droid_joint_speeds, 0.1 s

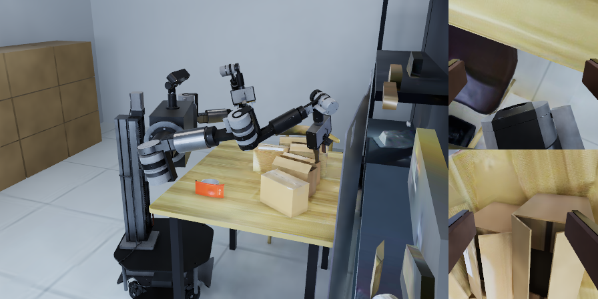R joints 15 78 20 -32 91 98 59, 767 -271 212, 17 30 -94, -54 -76 -35, 56. L joints 0 67 -67 -114 -110 149 -6, 444 466 188, 21 -4 -98, -98 -2 -21, 74. Torso joints 372. Base. Head -19 45. Camera 441 -1917 828, -5 94 -34, 100 6 0

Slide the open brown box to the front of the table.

[-0.09, 0.04, 0.19, 0.20, -0.19, 0.10, -0.14, 0.26, 0.00, 0.00, 0.00, 0.00, 0.00, 0.00, 0.00, 0.00, 0.000, 0.000, 0.000, 0.00, 0.00, 0.00]
